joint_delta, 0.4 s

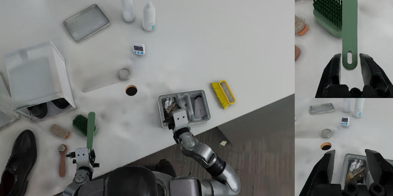R joints -7 -55 4 -48 76 37 -37, 290 -129 217, 90 27 -36, 28 -96 0, 44. L joints 45 55 -6 -42 -50 11 29, 156 215 74, 74 2 -67, 2 -100 0, 26. Camera 34 -37 1066, 33 0 -94, -4 -100 -1

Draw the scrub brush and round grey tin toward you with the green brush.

L611484495501570419463474
